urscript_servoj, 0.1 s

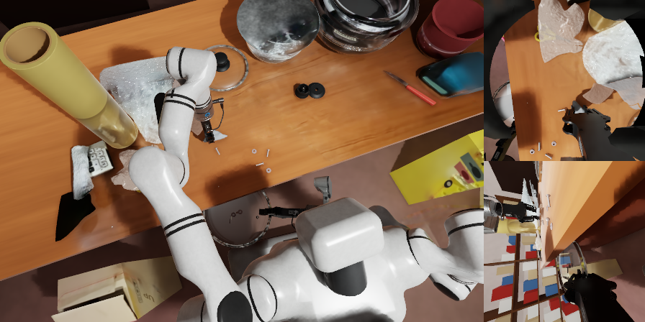R joints -28 113 -134 -106 -104 -40 186, 176 72 -75, 31 87 -38, -13 -36 -92, 8. L joints -85 -84 120 34 101 100 -295, 433 173 28, -3 -1 -100, 100 -1 -3, 30. Camera 94 164 801, 29 -8 -95, -26 -97 0
servoj([-0.4827, 1.9757, -2.3327, -1.8576, -1.8156, -0.6930, 3.2382]) # right
rq_move(221) # right
servoj([-1.4882, -1.4745, 2.0886, 0.5991, 1.7634, 1.7399, -5.1421]) # left
rq_move(132) # left

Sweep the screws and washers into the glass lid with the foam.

servoj([-0.4535, 1.9484, -2.3581, -1.8580, -1.8034, -0.6490, 3.2555]) # right
rq_move(255) # right
servoj([-1.4267, -1.4700, 2.0895, 0.7122, 1.7643, 1.7289, -5.2062]) # left
rq_move(177) # left
